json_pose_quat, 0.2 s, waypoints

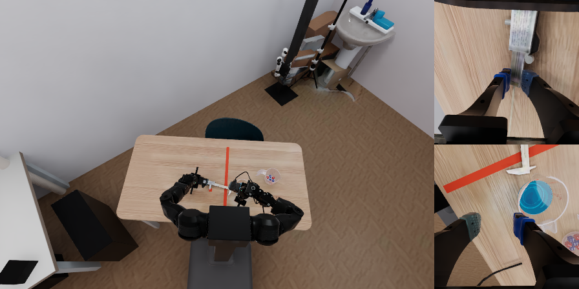R 205 -71 150, 9 19 -98, 92 -39 1, 43. L 331 181 25, 40 -19 -90, -88 20 -43, 16. Camera -121 39 1347, 47 2 -88, 5 -100 0
{"right": {"position": [0.205, -0.071, 0.150], "rotation": [0.056, -0.828, -0.550, -0.091], "gripper": 0.043}, "left": {"position": [0.331, 0.181, 0.025], "rotation": [0.100, -0.600, 0.767, -0.203], "gripper": 0.016}}

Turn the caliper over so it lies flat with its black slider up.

{"right": {"position": [0.205, -0.072, 0.150], "gripper": 0.042}, "left": {"position": [0.311, 0.182, 0.024], "rotation": [0.091, -0.552, 0.803, -0.205], "gripper": 0.000}}
